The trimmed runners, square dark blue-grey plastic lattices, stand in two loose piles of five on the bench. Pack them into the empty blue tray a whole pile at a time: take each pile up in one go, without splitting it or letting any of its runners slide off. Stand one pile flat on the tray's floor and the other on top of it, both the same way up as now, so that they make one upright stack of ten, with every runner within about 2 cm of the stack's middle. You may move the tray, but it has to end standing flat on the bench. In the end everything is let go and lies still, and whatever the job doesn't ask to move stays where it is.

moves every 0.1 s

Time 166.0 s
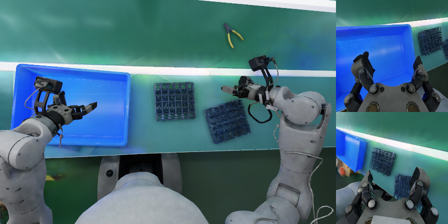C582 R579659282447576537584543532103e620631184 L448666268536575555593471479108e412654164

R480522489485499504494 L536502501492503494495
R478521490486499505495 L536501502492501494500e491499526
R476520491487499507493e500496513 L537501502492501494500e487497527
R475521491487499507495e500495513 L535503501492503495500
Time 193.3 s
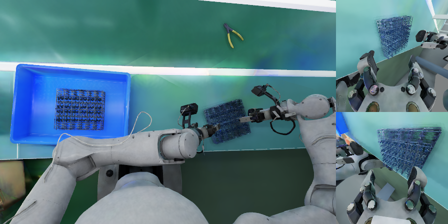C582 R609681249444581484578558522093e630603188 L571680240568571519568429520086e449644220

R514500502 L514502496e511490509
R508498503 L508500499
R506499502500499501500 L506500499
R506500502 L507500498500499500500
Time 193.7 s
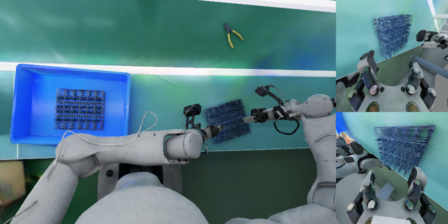C582 R613682249443581483578559522093e629601190 L574681240568571520568429519086e452641222

R508499503 L508500497e506490510
R506499503 L507500497e505487513
R505500501 L505500501
R505500501 L506500499
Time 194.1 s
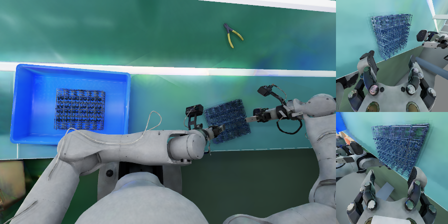C582 R616682250444581483578559522093e629599192 L577681240568571520568429520086e454638225

R505500501 L507500497
R503499501 L505500498e504490508
L502499498e501491509
L500499501
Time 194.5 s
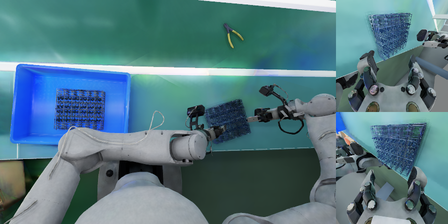C582 R617682250444581483578559522093e629599193 L578681239568571520568429520086e455636226

hold
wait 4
R500508501500499500500 L505507500500499500500
R501515502500498500500 L509515501
R500524501 L507524500500499500500
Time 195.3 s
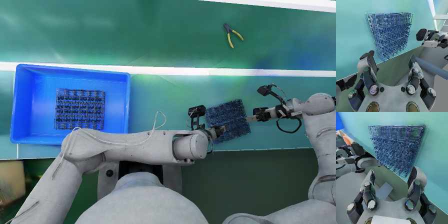C582 R617685251444581483577559524093e628600196 L580685239568570521567429521086e457636226

R500530500 L504529501
R500520498 L501520500
R501518498 L500516500
R501519500 L501516500
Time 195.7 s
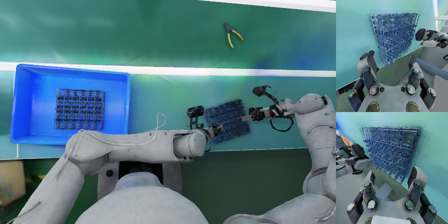C582 R617694251444581483577559524093e627603200 L581692240568570521567429521086e459637224

R500520498 L499520499
R500513498 L499512499
R500510498 L500509499
R500510499 L501509500
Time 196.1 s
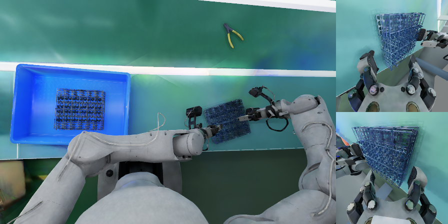C582 R617699251444581483577559524093e625605202 L581697240568570521567429521086e460638223

R500511499 L499510500
R500509499 L499508500
R500507499 L500506499
R500507499 L500506499
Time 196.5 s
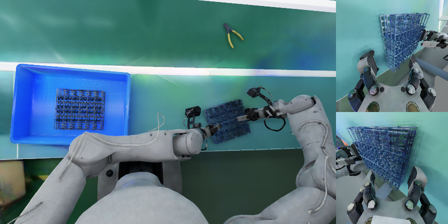C582 R617702251444581482577559524093e624606204 L581700240568570521567429521086e460638222

R500507499e498499506 L500506499
R500506499e498499506 L500506500
R501504500 L500505500
R501503501 L500503499
